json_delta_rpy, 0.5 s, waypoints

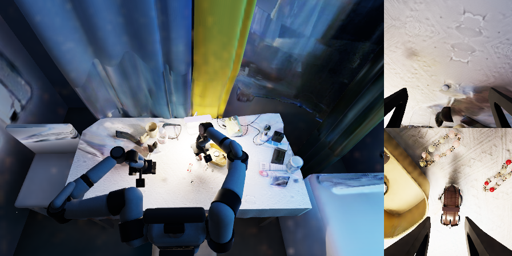R 464 -114 84, -2 -1 -100, -40 92 -1, 37. L 309 192 171, 0 2 -100, -4 100 2, 89. Camera -138 -41 1267, 55 -2 -83, -2 -100 1

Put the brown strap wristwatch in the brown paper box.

{"right": {"position": {"x": 1.1, "y": 3.3, "z": -18.9}, "rotation": {"roll": 0.7, "pitch": -0.2, "yaw": -0.5}, "grip": 0.38}, "left": {"position": {"x": 1.7, "y": 0.8, "z": 1.1}}}
